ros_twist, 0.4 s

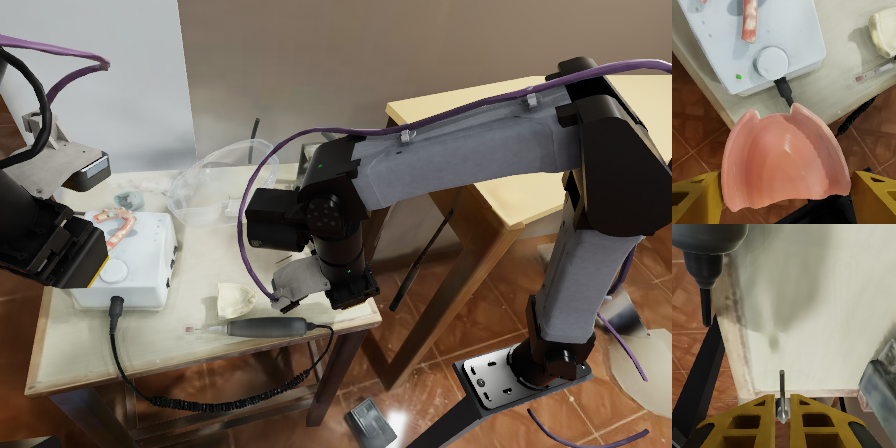R 165 -70 41, 3 -27 -96, 100 0 3, 3. L 191 261 189, 20 -14 -97, -57 -82 0, 60. Camera -105 123 549, 59 -32 -74, -31 -94 16

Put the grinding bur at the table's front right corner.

right_twist: {linear: {x: -0.010, y: 0.001, z: -0.017}, angular: {x: -0.01, y: -0.02, z: -0.35}}
right_gripper: {position: 0.000}
left_twist: {linear: {x: 0.000, y: 0.000, z: 0.000}, angular: {x: 0.00, y: 0.00, z: 0.00}}
left_gripper: {position: 0.056}
